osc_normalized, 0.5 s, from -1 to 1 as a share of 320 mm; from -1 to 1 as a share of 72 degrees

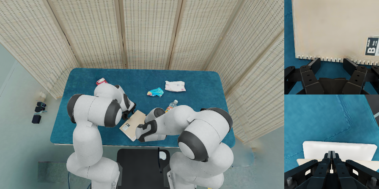R 313 -12 73, 11 21 -97, -81 59 3, 1. L 413 109 18, -18 -28 -94, -82 57 -1, 50. Camera -86 15 1228, 50 1 -87, 3 -100 1

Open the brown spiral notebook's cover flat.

[0.063, 0.087, 0.102, 0.001, 0.002, -0.001, 1.00, 0.000, 0.000, 0.000, 0.000, 0.000, 0.000, -0.18]
